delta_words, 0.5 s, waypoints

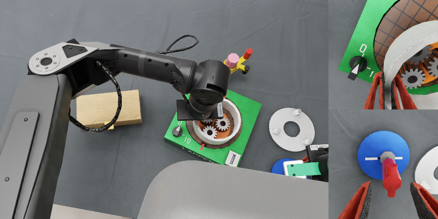R 360 668 58, 1 100 2, -6 -2 100, 45. L 83 669 194, 1 100 0, 100 -1 4, 7. Camera 787, 0 95 32, 100 0 0

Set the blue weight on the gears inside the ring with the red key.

R left 2 down 38 tipnear 1 close 37 L left 3 down 17 near 1 tipaway 0 close 7
